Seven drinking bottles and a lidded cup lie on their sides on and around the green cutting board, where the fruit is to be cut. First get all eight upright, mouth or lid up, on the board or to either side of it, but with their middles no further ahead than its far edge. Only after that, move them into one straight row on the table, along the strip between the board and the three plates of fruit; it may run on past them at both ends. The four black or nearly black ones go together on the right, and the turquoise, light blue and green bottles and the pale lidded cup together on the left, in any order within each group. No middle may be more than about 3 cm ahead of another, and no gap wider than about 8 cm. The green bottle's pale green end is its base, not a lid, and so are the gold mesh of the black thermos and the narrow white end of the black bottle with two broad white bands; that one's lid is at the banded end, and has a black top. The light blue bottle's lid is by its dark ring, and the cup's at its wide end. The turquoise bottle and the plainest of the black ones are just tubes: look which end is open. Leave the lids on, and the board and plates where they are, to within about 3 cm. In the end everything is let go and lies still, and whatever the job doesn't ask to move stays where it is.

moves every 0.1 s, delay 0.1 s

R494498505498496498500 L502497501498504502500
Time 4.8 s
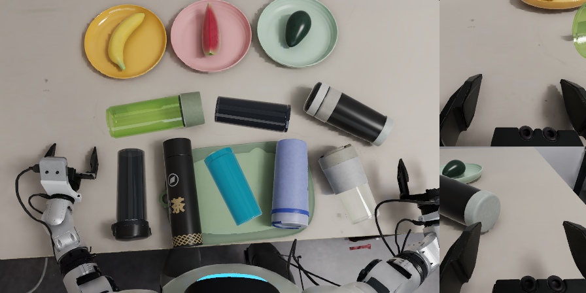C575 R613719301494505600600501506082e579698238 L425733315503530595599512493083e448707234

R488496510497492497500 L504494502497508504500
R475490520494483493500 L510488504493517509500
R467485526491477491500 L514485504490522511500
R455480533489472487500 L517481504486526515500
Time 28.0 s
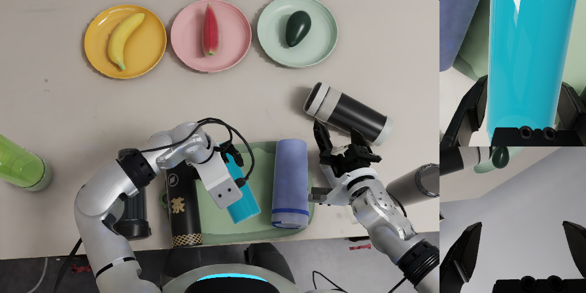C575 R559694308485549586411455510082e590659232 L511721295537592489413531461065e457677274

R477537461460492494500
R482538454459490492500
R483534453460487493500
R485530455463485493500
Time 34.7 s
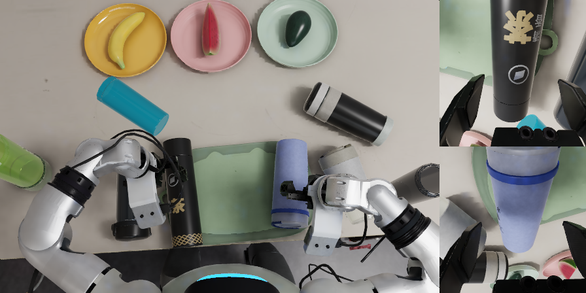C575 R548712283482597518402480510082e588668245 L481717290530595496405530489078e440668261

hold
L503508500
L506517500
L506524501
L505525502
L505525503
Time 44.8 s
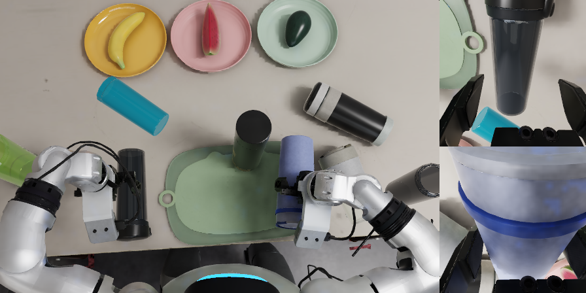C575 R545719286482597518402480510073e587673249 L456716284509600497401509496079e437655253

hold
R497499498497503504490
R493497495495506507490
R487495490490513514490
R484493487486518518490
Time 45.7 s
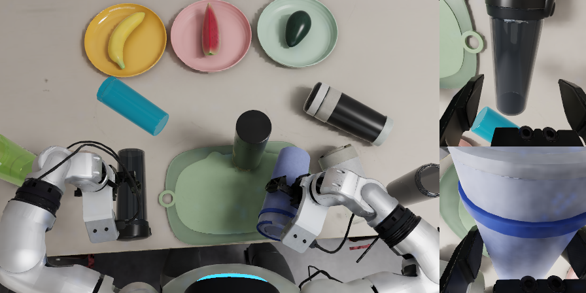C575 R536715279455589503423460549073e588672246 L456716284509600497401509495079e437655253

R470485486477522525490
R469483488477522525490
R467483491477521526490
R465484492477520526490
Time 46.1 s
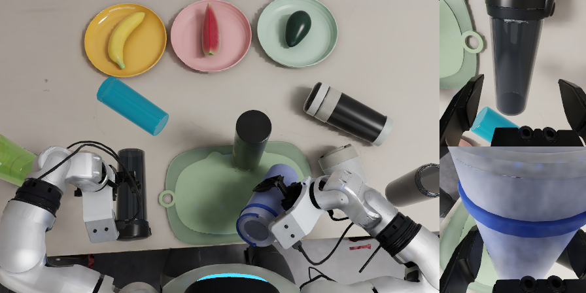C575 R527710275434575497449458575073e589673243 L456716284509600497401509495079e437655253

R462486497478520527490
R461488500478520527490
R458491503478521527490
R458494505478521526490
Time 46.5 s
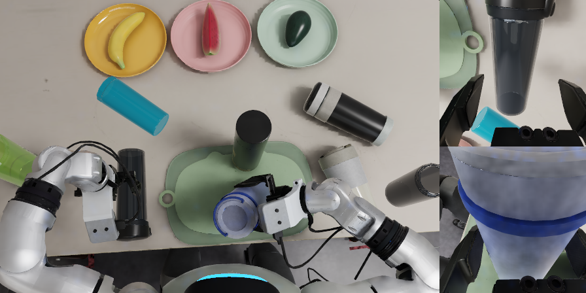C575 R512705275411546502487471595073e586681244 L456716284509600497401509495079e437655253

R462497505479519523490
R467499504480517520490
R477504502485513514490
R484508501489509510490
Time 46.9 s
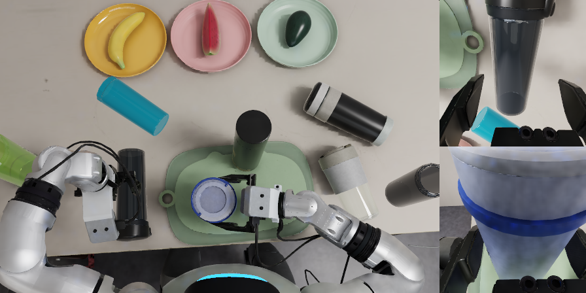C575 R500705278404525514513494599073e582691244 L456716284509600497401509495079e437655253

R491513499494505506490
R494515498497502504490e491516491
R496508497500500503490
R497501497501499503490
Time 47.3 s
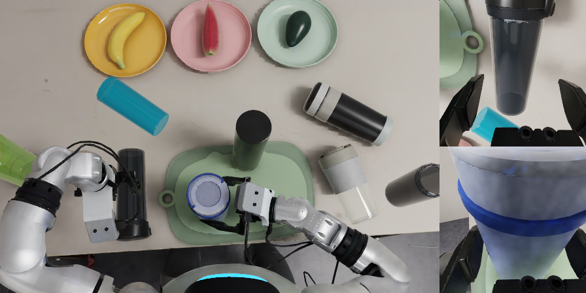C575 R499710279405523519519501598073e579696243 L456716284509600497401509495079e437655253

R498499497
R498498497
R498498497
R498498496
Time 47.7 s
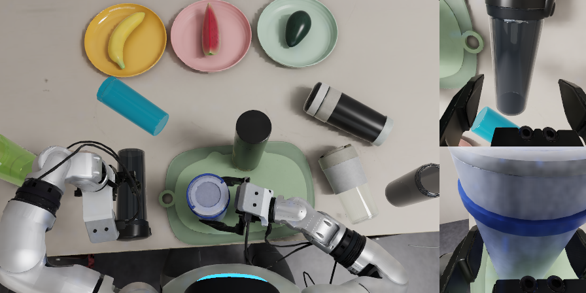C575 R499711279404523518519501598073e578697242 L456716284509600497401509495079e437655253

R498499497
R498499497
R499499498
R499499498
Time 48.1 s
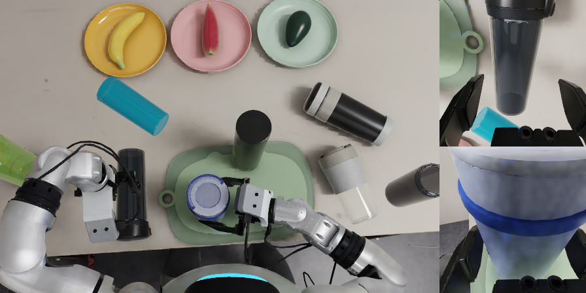C575 R498711279404522519519501598073e578698242 L456716284509600497401509495079e437655253

R499499498
hold
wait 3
R500499500501500500514 L501510501
R500499500501500500510 L502521501
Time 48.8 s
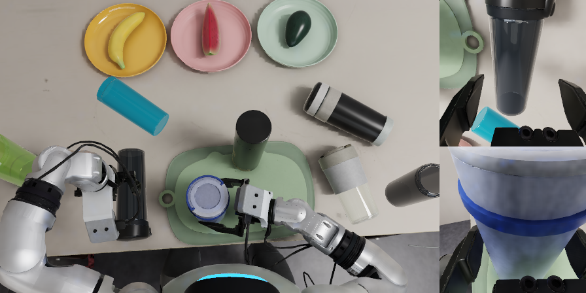C575 R498710278404522518519501598073e578698241 L456716284510599497401510495079e437656254

R500499501500500500508 L502528502501499501500
R502504502 L503529503
R512502500 L503528503
R523498498 L502527503
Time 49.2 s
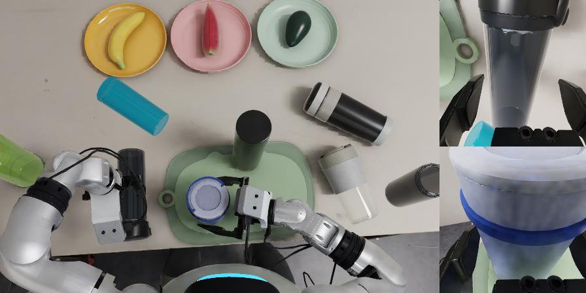C575 R499710278404521518518500598082e580696240 L457727284509599496401509494079e437659256

R537493495499500499500 L501524503
R544487493500499500500 L501521502
R542490500496498495500 L500513502
R537494508493497490500 L499505502
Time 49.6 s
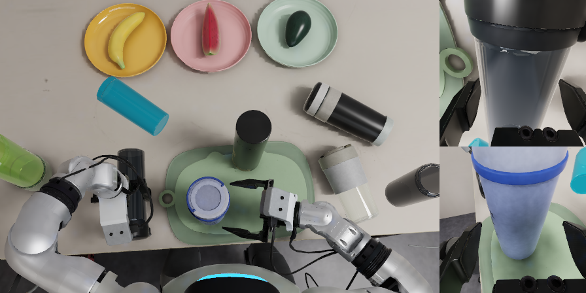C575 R513709275405526516517502598082e586687236 L458735284510599497401509494079e438663258

R543501520485499481500 L499501501501500500460
R552506525479503475500 L498500500500500500460
R562505527476509471500 L498500500500500501460
R566502525474514471500 L498500500500500501460
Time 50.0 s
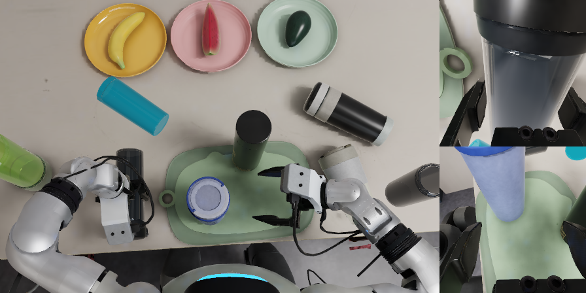C575 R529709283416553508519515597082e589675240 L458735284510599497401510494065e438663258

R570499520475520472500 L498500500500500501460
R570496517476524473500 L499500500500500500460
R570497512478528474500 L499488500
R568497510480530476500 L499476499
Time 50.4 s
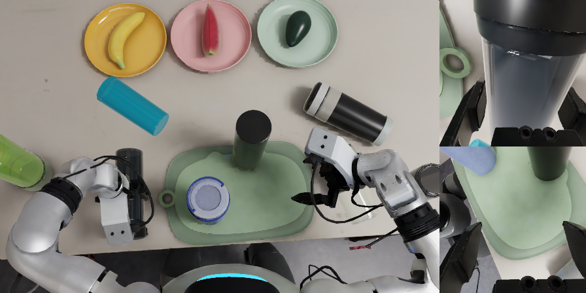C575 R550707289439579505545529584082e588666245 L458734284509600498401509494065e438662257

R566504505480533477500 L500468499
R563509503481534478500 L504470497
R555513500481532479500 L503481497
R550515498482529480500 L503492497
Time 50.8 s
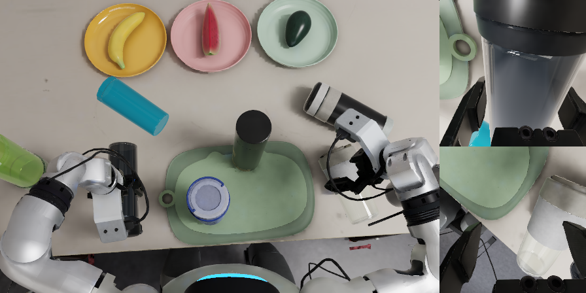C575 R569709291463593502577529556082e587663249 L457724285509600498401508494065e437659255

R538513497487523484500 L503498498
R529510497490518487500 L503498499
R517503499496510493500 L503499499
R511499501499506496500 L503499500
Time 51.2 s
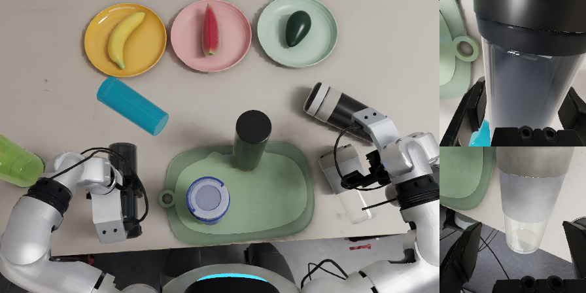C575 R578714290477597494590523537082e585663254 L457724284509600497401508494065e437658255

R508497501501504498500 L502499501
R506498502501503498500
R506497502501503499500
R506497502501503499500
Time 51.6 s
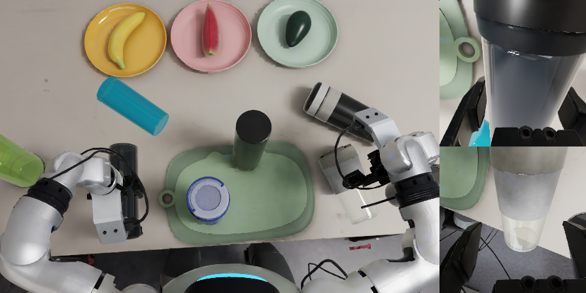C575 R579714289478597494591522536082e584663254 L458724284509600497401509494065e437658255

R504498502
R502498502
R501499501
hold
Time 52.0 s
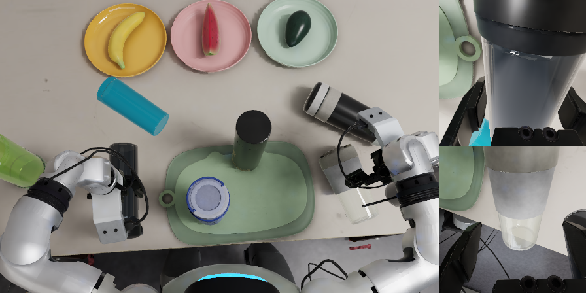C575 R580713290479598496591522534082e584663254 L458724284510600497401509494065e437658255

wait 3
L502498501500496497490
L504496503500491494490
L507494506499482488490
L509492509497475484490
L512490511495470480490
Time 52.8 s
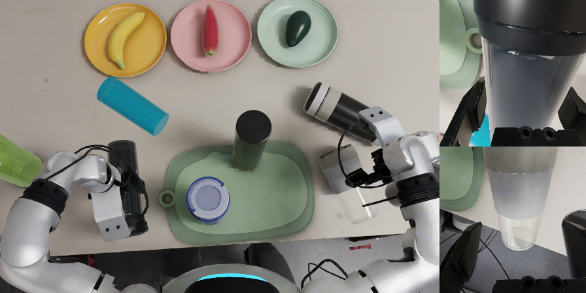C575 R580713290479598496592521534082e584663254 L460722286521598499405521477065e436658254

L513489513495467477490
L512489514494467476490
L511488515493467475490
L512486517493468473490
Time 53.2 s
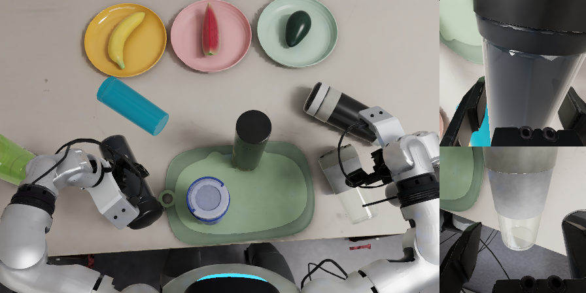C575 R580713290479598496592521534082e584663254 L465718291546588505429541443065e435659253

L511485517492468473490
L511484517491470472490
L511483518491471471490
L513484517489473470490
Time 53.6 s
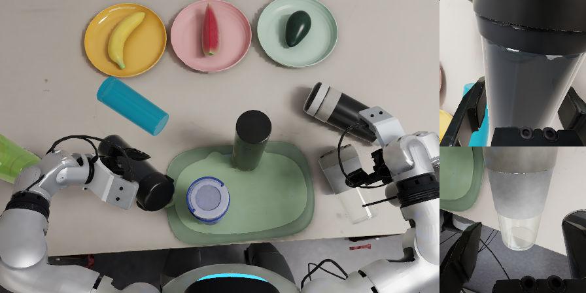C575 R580713290479598496592522534082e584663254 L469713296569571517469550419065e435662252

L516484517488475469490
L523485516487478467490
L529485515486481465490
L536486513485484464490
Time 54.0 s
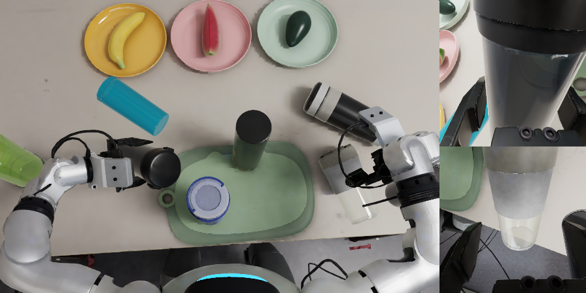C575 R580713290479598496592522534082e585663254 L477709301584545529510540409065e435666253

L540486512485487464490e504523508
L541488510486490466490e505525508
L540488509487492468490
L531491508492494475490
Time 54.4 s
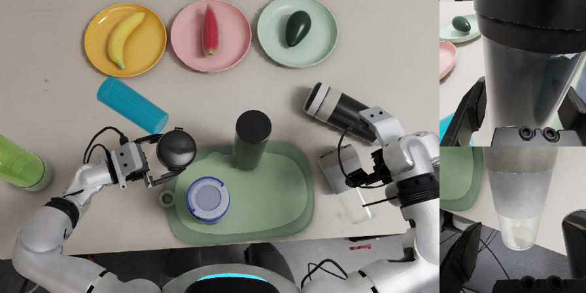C575 R580713290479598496592522534082e585663254 L491707304592515535533513407065e437674256

L520499505494495482490
L509507503497497490490
L504512502499498495490
L499509502
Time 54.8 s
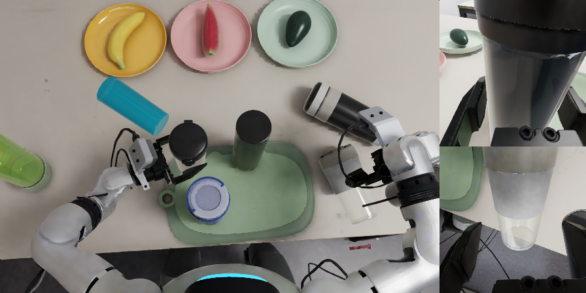C575 R580713290479598496592522534082e585663254 L497709306592503539539500408065e440680259

L499503500
L499498499
L500498498
L500498498
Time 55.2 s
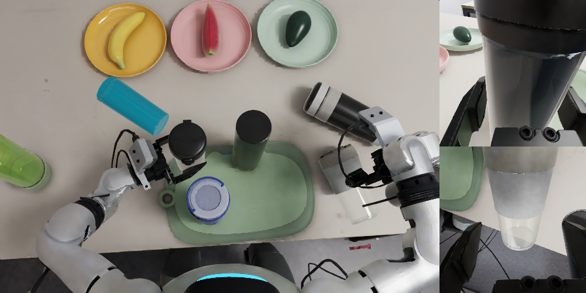C575 R580713290479598496592522534082e585663254 L497711306592503540540501408065e441682259

L500498498
L500499498
hold
hold
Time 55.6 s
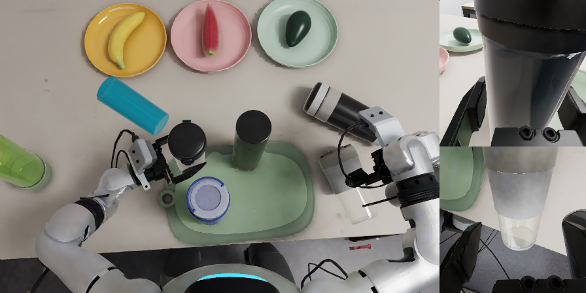C575 R580713290479598496592522534082e585663254 L497710306592502540540501408065e441682259

hold
hold
R498510500 L500500500500500500519
R496521499 L500500500500500500519
R493529500501499500500 L500500500500500500516
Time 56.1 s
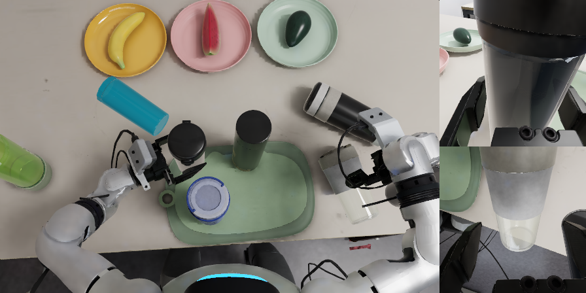C575 R580717289479598494592521533082e585665254 L497710306592501540540501408080e441682259

R490528502502498501500 L500502500
R490526503503498501500 L490502496
R492525504 L480502491
R493522504 L465500487
